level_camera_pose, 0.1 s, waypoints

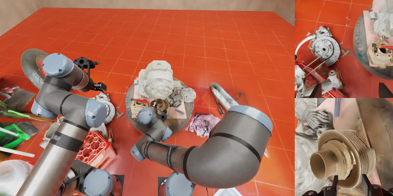R 54 827 576, 21 75 63, -25 66 -70, 40. L -267 535 497, 1 88 48, 100 1 -3, 87. Camera 1183, 0 77 64, 100 0 0
R514707394521575563475566430040 L433634374501588548600501497087

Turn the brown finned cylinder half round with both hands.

R514707393523573565475568432040
